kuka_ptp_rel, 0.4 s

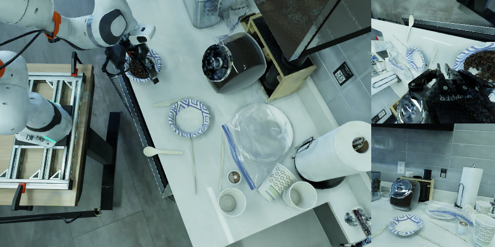R joints 10 -8 23 -152 -50 139 38, 401 149 79, 35 -42 -84, -47 70 -54, 21. Camera 533 -333 1071, -1 30 -95, 100 2 0

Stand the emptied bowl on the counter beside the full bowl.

PTP_REL {A1 -0.45, A2 7.44, A3 1.12, A4 0.07, A5 -22.75, A6 -11.44, A7 13.12}
GRIP(21.4)
